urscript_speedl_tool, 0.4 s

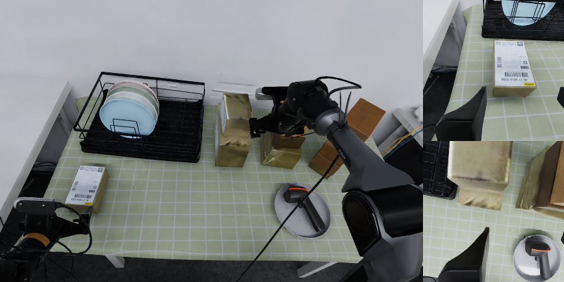R 223 532 453, -4 95 32, 99 -1 15, 99. L -302 667 259, 4 60 80, 100 -1 -4, 99. Camera 765, 8 79 61, 99 -11 0

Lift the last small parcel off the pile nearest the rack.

speedl(in_tool([0.091, -0.070, -0.033, -0.01, 0.18, 0.06]), a=5) # right
rq_move(0) # right
speedl(in_tool([0.000, 0.000, 0.000, 0.00, 0.00, 0.00]), a=5) # left
rq_move(0) # left
